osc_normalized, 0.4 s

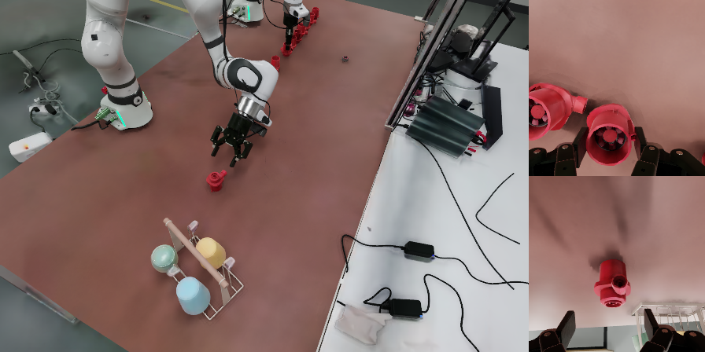R 483 -607 98, -9 -74 -66, 99 -13 0, 77. L 346 283 59, 1 -2 -100, 38 -92 2, 49. Camera 853 -1126 859, -22 56 -80, 89 44 6

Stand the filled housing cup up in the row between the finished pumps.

[-0.006, 0.001, 0.001, -0.002, -0.001, -0.004, -0.84, 0.000, 0.000, -0.004, 0.000, 0.000, 0.000, -0.51]
